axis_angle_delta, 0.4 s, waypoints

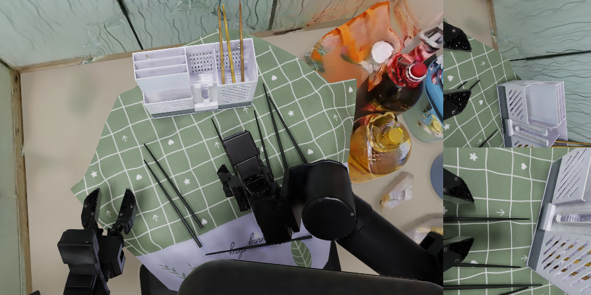R 307 -19 68, 49 12 -86, 25 -97 1, 19. L 274 231 160, 82 -12 -57, -17 -99 -3, 19. Camera 176 35 908, 21 -3 -98, -16 -99 0

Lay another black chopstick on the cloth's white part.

right position: -0.8 0.2 -1.8; rotation: -0.18 0.98 0.01 5.8; gripper: 2.0
left position: 0.0 0.0 0.0; gripper: 2.0
